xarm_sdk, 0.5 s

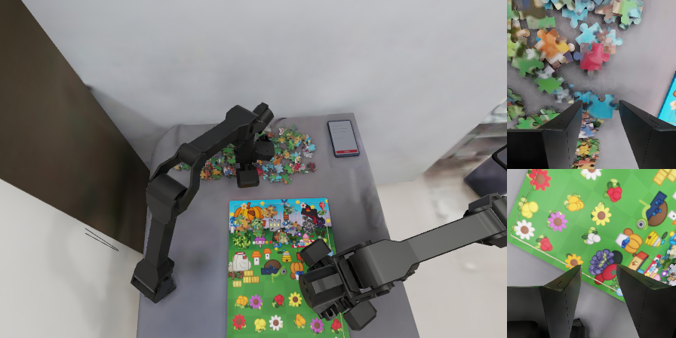R -47 -116 114, -3 12 -99, 88 47 3, 36. L 318 54 42, -3 3 -100, -100 -4 3, 34. Camera -97 47 847, 46 -2 -89, -8 -100 -2
right.set_servo_cartesian([-46.7, -116.0, 114.4, 178.5, -6.8, 118.5])
right.set_gripper_position(352)
left.set_servo_cartesian([317.7, 54.0, 41.6, 178.4, 1.8, -87.5])
left.set_gripper_position(331)

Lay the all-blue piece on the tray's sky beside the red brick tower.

right.set_servo_cartesian([-46.7, -115.7, 114.2, 178.5, -6.8, 118.5])
left.set_servo_cartesian([223.5, -55.6, 46.6, 179.3, 2.1, -72.7])
left.set_gripper_position(281)
